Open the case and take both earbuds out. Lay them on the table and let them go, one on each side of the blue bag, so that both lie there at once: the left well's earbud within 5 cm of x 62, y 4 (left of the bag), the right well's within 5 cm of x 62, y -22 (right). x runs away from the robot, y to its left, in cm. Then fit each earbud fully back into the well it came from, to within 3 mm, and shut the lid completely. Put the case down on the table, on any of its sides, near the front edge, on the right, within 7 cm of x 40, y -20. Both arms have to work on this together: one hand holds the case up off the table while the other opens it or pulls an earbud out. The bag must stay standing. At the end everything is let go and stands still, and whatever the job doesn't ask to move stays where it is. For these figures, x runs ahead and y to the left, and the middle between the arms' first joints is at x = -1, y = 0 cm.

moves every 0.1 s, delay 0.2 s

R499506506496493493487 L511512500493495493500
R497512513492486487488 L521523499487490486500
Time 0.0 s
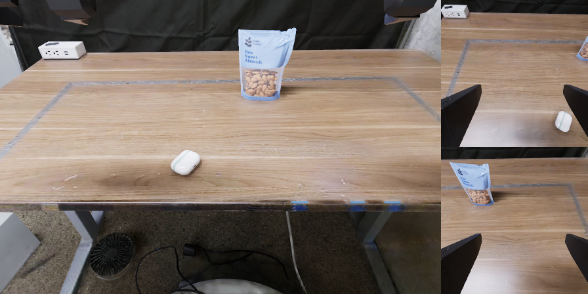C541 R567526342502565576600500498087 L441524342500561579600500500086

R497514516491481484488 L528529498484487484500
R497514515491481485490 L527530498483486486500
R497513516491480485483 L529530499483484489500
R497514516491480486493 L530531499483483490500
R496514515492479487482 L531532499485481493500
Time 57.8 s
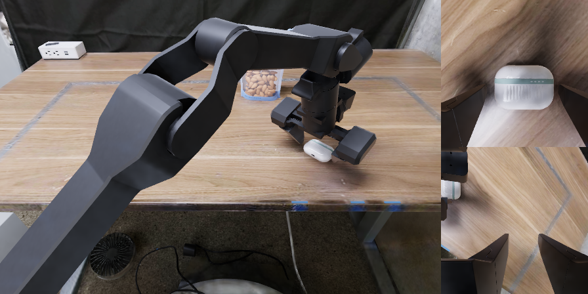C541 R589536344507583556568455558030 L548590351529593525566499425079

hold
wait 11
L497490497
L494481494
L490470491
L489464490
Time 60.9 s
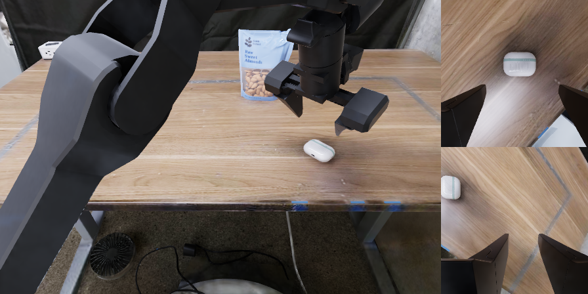C541 R589536344507583556568455558030 L542568345529592525566500425077

hold
hold
hold
hold
hold
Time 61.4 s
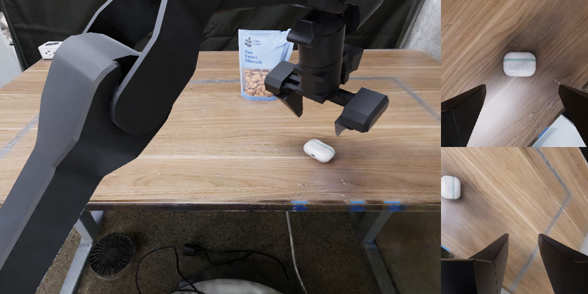C541 R589536344507583556568455558030 L542568345529592525566500425077

done
